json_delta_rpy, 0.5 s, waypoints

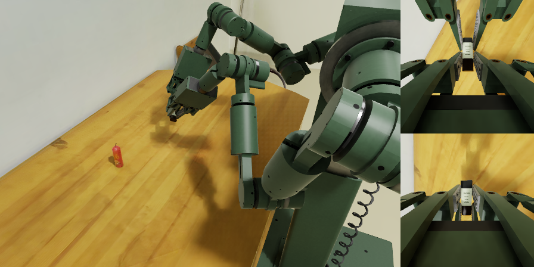R 542 4 137, 35 25 -91, -74 -52 -42, 23. L 516 36 143, 63 -31 -72, -74 -52 -42, 23. Camera 76 763 656, 35 -74 -58, -90 -43 0

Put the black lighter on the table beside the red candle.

{"right": {"position": {"x": -0.8, "y": -0.9, "z": 2.4}, "rotation": {"roll": -0.1, "pitch": 0.1, "yaw": 0.0}, "grip": 0.59}, "left": {"position": {"x": 0.0, "y": 0.2, "z": 0.4}, "rotation": {"roll": 0.1, "pitch": -0.1, "yaw": -0.1}, "grip": 0.20}}
